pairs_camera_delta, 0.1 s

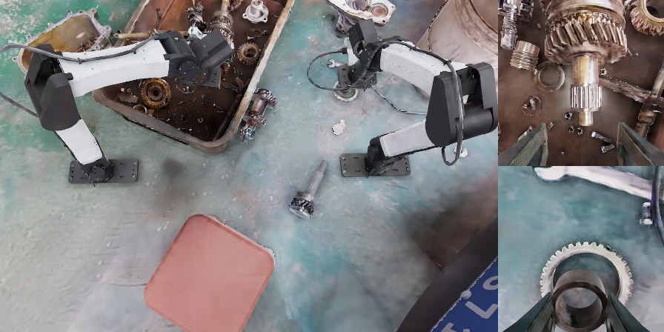R 303 -251 951, -1 4 100, 99 -11 2, 38. L -121 -256 871, 4 -20 98, 99 11 -2, 54. Camera 894, -1 -27 -96

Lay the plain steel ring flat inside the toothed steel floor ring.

R: position x=+3 y=+1 z=+4 rotation rx=+0.0 ry=+0.1 rz=+0.0 grip=-7 | L: position x=+0 y=+0 z=+0 rotation rx=-0.1 ry=+0.0 rz=+0.1 grip=+1
